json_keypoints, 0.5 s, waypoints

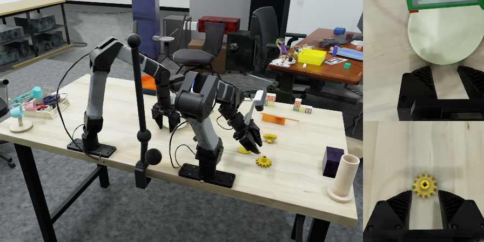R 150 -408 73, 3 -71 -71, -100 -4 0, 46. L 249 17 19, 8 -4 -100, -27 -96 1, 49. Camera -879 -484 740, 81 31 -49, 36 -93 0
{"right": {"points": [146.0, -323.0, 157.9, 182.7, -406.3, 73.1, 116.7, -409.2, 73.1]}, "left": {"points": [239.4, 21.8, 138.1, 239.5, -16.1, 19.1, 258.4, 50.6, 18.0]}}

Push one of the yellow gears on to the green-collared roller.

{"right": {"points": [148.9, -335.3, 132.1, 184.7, -418.5, 46.7, 118.5, -420.7, 46.8]}, "left": {"points": [239.3, 21.8, 138.1, 239.4, -16.5, 19.1, 258.4, 51.0, 18.0]}}
